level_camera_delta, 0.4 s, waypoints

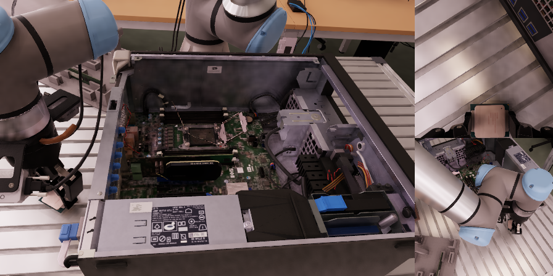R -232 462 294, 0 100 0, 89 0 -45, 52. Camera 483, 5 71 70, 100 -8 0

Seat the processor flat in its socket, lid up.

R507349507500494500460
